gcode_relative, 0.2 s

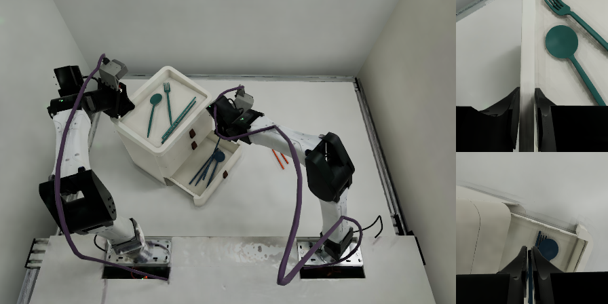R 380 40 143, 68 7 -73, -26 -91 -33, 3. L 392 335 267, 71 -48 -51, -55 -83 1, 16. Camera -182 37 964, 50 -1 -87, 0 -100 2

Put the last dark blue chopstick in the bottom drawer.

T1 G91 G1 X-3.8 Y2.5 Z-21.9 A-1.5 B1.3 C0.5 S0.0
T2 G91 G1 X0.0 Y0.0 Z0.0 A0.0 B0.0 C0.0 S0.0
